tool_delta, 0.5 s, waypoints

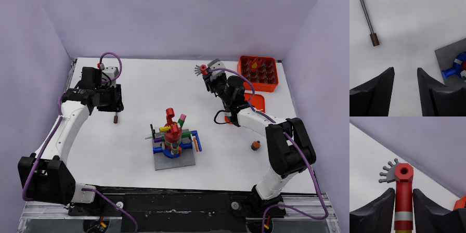R 138 749 648, -46 7 89, 83 -31 46, 24. L -219 772 504, 25 78 57, 97 -18 -18, 32. Camera 965, 0 86 51, 100 0 0

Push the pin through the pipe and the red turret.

R548469464521509468476 L488457554520477492499
